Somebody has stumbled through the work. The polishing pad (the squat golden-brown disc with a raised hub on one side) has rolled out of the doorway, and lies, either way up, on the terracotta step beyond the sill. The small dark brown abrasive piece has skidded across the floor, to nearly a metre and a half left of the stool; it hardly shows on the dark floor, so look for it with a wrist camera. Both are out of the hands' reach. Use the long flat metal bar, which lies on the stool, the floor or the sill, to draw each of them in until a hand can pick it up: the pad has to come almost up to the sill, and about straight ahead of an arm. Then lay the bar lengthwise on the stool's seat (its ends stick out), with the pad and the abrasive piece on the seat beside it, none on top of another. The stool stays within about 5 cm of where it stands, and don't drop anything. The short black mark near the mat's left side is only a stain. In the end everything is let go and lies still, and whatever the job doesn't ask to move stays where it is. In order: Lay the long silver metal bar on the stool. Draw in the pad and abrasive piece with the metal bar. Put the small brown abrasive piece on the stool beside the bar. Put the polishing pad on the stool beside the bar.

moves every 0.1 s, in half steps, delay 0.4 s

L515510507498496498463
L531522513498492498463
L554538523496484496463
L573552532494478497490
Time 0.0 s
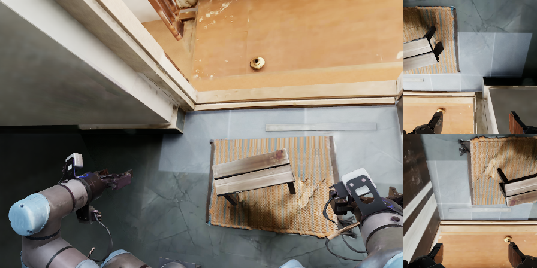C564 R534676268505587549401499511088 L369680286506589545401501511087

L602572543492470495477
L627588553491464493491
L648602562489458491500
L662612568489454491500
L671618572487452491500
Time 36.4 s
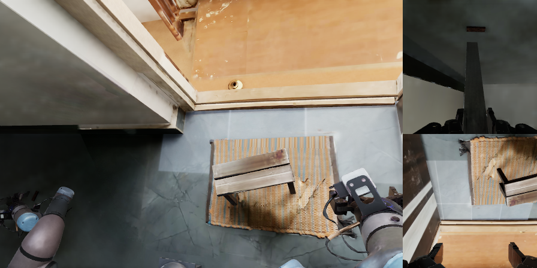C564 R534676268505587549401499511088 L139760273411530535464500407034

L490514499
L496512496
L498510496
L500510496
L500508496
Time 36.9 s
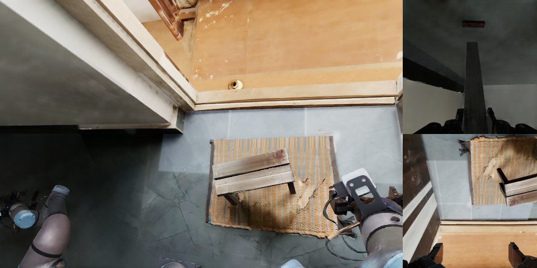C564 R534676268505587549401499511088 L128765275411529534464500407034

L500506498
L500504498
hold
hold
hold
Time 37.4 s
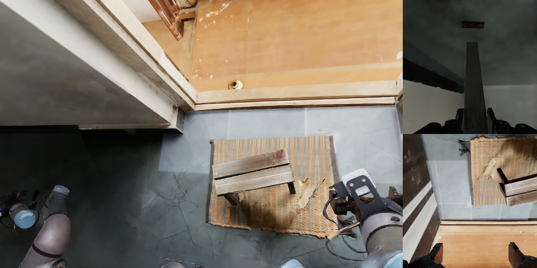C564 R534676268505587549401499511088 L128766275411530534464500407034

L502514500
L502526500
L506536499
L508542499
L518540496
L526534494
L535526489
L545520486500498498490
L559506481500498496490
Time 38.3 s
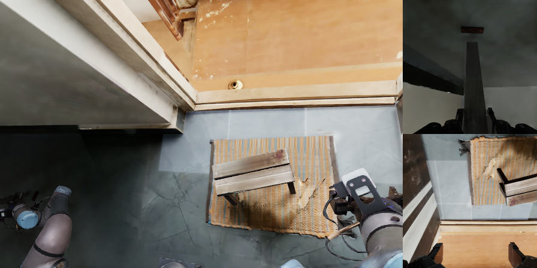C564 R534676268505587549401499511088 L128770274411530534464500407034

L570490478497498494490
L580488473497500492490
L588484470497500490490
L590482468497500490490
L592482468497500490490
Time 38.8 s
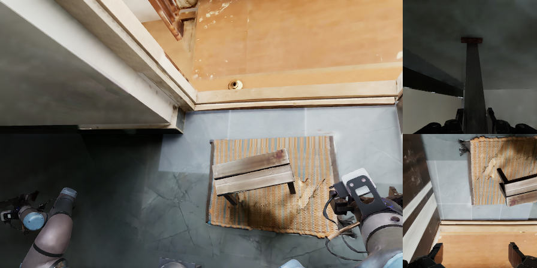C564 R534676268505587549401499511088 L134775272411531534465500406034

L594482468497500490490
L594482468497500490490
L594484468497500492490
L594486468
L594490468
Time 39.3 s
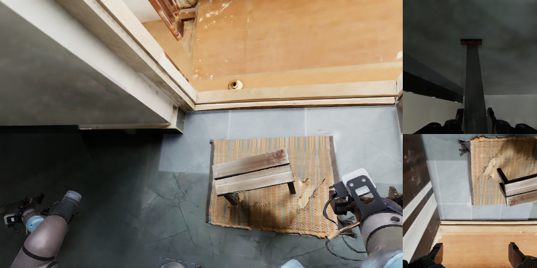C564 R534676268505587549401499511088 L146773267413536533465500406034

L596492468
L596492468
L596494468
L594494468
L594494468
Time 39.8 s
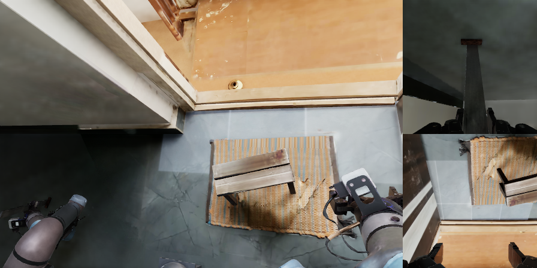C564 R534676268505587549401499511088 L160772262414540532465501406034

L594494468
L594494468
L586494471
L578494473
L557494481
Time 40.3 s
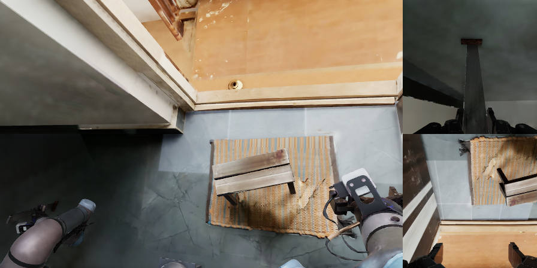C564 R534676268505587549401499511088 L174772257414540532465500406034

L537494487
L522494494
L512494497
L506494499
L504494500
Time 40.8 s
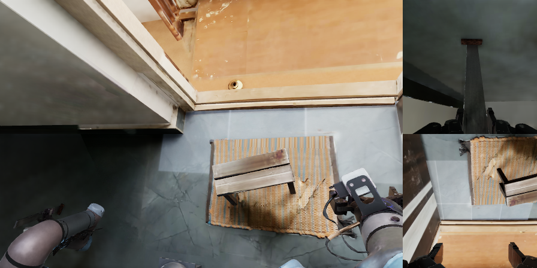C564 R534676268505587549401499511088 L186772253414540532465500406034

L502494502
L502494502
L502496502
L500496502
hold
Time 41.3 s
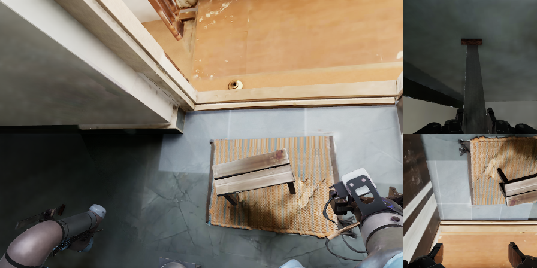C564 R534676268505587549401499511088 L188772252414540532465500406034

L496482502
L492466505
L508434503
L522406500
L566382496
L604364493500500496490
L646372500499498486490
L677386507498496474490
L702414519497494460490
L717438528494492448490
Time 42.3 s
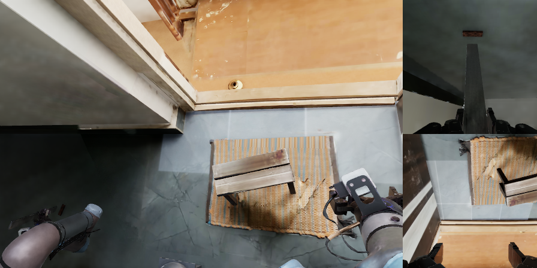C564 R534676268505587549401499511088 L191761252414540532465501406034

L726462535493490438490
L732478540492488432490
L734488542492488428490
L737494544490488427490
L737494544490486427490
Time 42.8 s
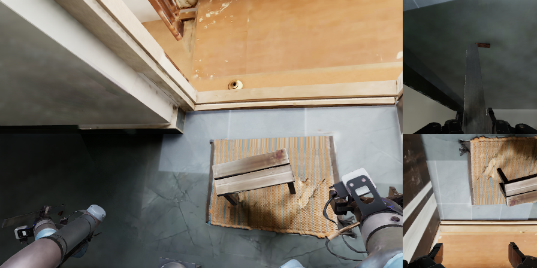C564 R534676268505587549401499511088 L216745255421553530467505406034

L739496546490486425490
L739494546490486425490
L737490548492486424490
L737490550492488424490
L737488550492488424490
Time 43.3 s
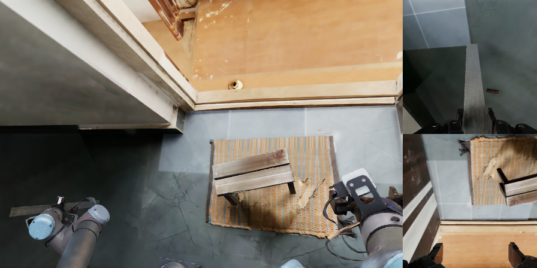C564 R534676268505587549401499511088 L251743262444580524476512404034

L737488550492488424490
L737486550492488424490
L737486552492486424490
L737486552490486425490
L737486554490486425490
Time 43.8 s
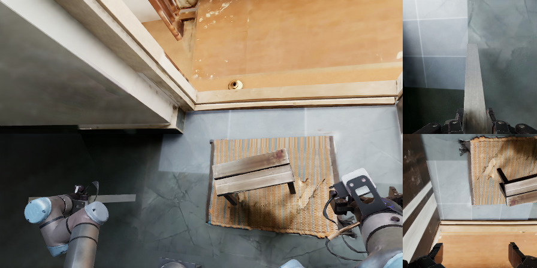C564 R534676268505587549401499511088 L283742269475595518487515402034

L737486554490488425490
L737488552490488425490
L737488552492488426490
L737490546492490428490
L738496542492490432490
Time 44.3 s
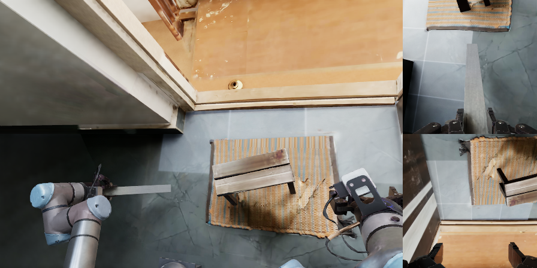C564 R534676268505587549401499511088 L322741278516598513500513401034

L738502534493492438490
L739506528493492444490
L738514518494494450490
L738520510494494456490
L737526500495496464490
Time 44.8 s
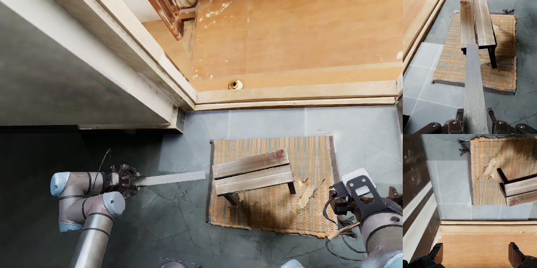C564 R534676268505587549401499511088 L358739286551585512510508401034

L736532492495498470490
L735538484498498476490
L733542478498500482490
L733546474499500486490
L730550470499500488490
